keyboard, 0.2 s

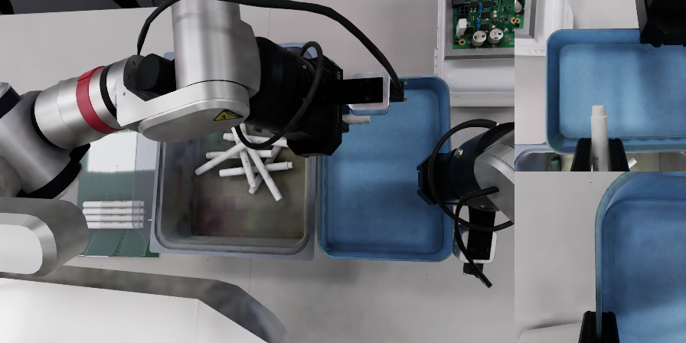R 91 701 80, -23 97 0, -97 -23 2, 2. L -53 608 160, 41 91 -1, -3 0 -100, 12. Camera 856, -26 96 15, 97 26 0

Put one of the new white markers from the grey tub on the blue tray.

R> x2 L> d2 r1 s1 x6
